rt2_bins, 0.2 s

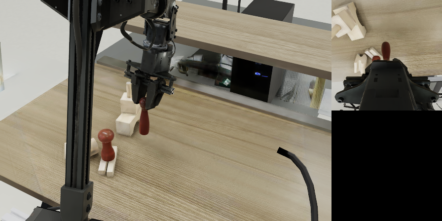R 300 96 106, -28 4 -96, -14 -99 0, 18. Camera -230 -240 502, 73 41 -56, 49 -87 0

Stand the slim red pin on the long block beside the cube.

0 131 138 130 129 128 134 229
